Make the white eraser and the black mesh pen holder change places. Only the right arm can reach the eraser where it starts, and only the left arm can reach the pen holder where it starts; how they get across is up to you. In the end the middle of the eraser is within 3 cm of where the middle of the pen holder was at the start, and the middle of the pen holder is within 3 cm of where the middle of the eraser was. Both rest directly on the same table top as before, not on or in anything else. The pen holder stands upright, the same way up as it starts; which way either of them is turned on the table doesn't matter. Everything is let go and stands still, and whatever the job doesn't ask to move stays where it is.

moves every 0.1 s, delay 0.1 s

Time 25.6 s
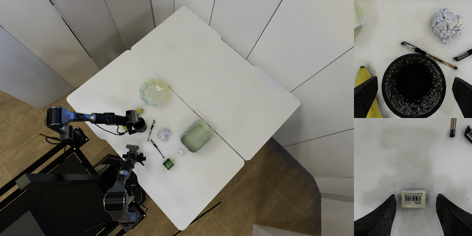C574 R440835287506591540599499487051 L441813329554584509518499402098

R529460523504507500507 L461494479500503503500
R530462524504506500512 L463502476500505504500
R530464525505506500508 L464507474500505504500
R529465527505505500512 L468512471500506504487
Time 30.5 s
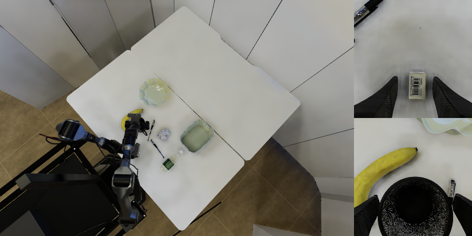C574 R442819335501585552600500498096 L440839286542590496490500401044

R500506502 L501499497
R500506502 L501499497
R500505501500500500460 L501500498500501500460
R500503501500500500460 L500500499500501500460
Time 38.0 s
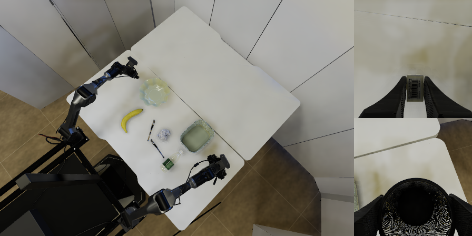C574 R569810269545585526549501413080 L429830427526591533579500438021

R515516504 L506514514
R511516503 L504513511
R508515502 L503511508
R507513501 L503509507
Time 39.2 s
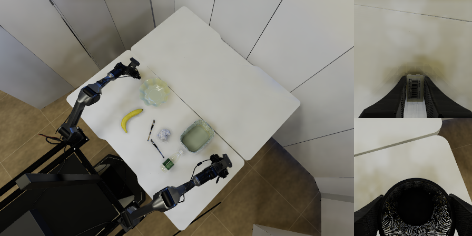C574 R573819270544586526549501413080 L430839431525591532579500439021

R504505501 L504499505
R504504501 L504499505
R503503501 L503499504
R502501501 L502499503
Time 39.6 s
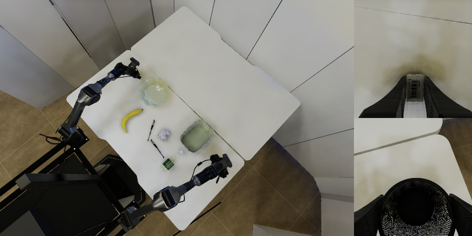C574 R574820271545586526549501413080 L431839432526591533579500439021

L501499502
hold
hold
hold
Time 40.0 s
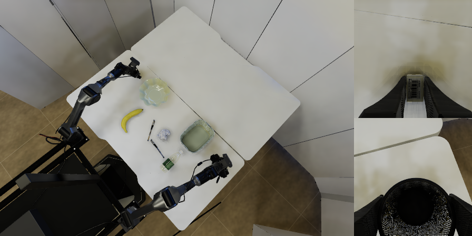C574 R574820271545585526549500413080 L431839432527590534579499439021

R500500500500501500520 L500500499499499500520
R500500500500501500520 L500500499500499500520
R500500500500501500518 L499500499499499500517
hold
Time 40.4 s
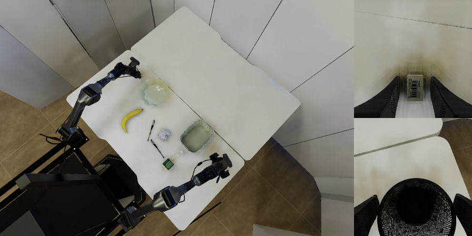C574 R574820271545585526549500413099 L431839432527590534579499439040

hold
hold
hold
R495493498 L498493497
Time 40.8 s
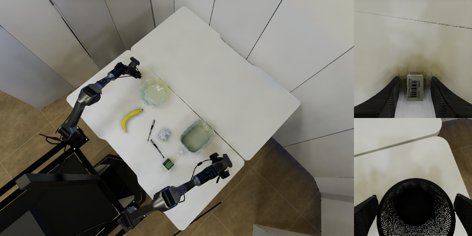C574 R574820270546585526549500413099 L431839432527590534579499439040

R490485496 L496485495
R485475493 L493474492
R482464492 L492466489
R480460491 L490463487
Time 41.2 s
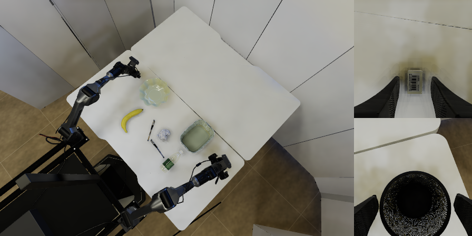C574 R571815269545585525549500413099 L430833430527590534579499439040

R478461490 L488464485
R477465489 L487467484
R475468489 L486470483
R478474490 L488476485
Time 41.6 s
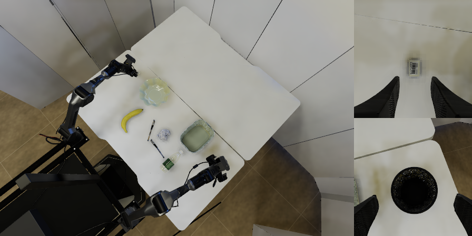C574 R566803265547584526548500413099 L427821426527590534579499439040

R481479492 L490481487
R486488495 L493490491
R490495497 L495496494
R493499498 L497500497
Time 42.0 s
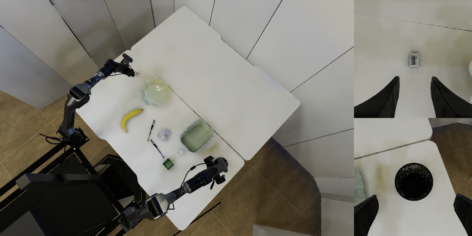C574 R563797264547584526548500412099 L424816423527590534579499439040

R494500498 L498501498
R494500498 L499500498
R495499499 L499500498
R497499500 L499500498
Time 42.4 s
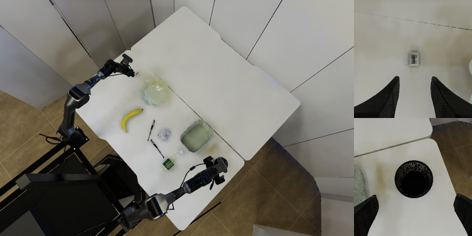C574 R562797263546585526548500412099 L424816423527590534579499439040

hold
hold
hold
hold
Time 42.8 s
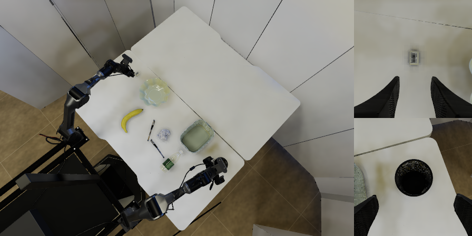C574 R561797263546585526548500412099 L424816423527590533579499439040

hold
hold
hold
hold
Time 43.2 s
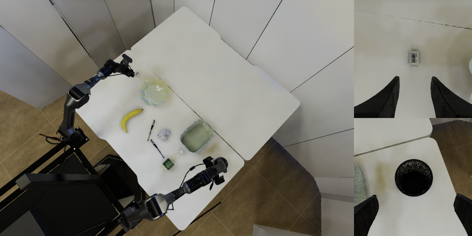C574 R561797263546585525548500412099 L424816423527590533579499439040

hold
hold
hold
hold
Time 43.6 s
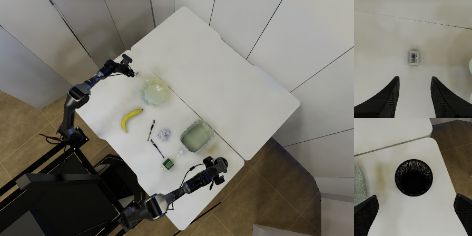C574 R561797263546585525548500412099 L424816423527590533579499439040

hold
hold
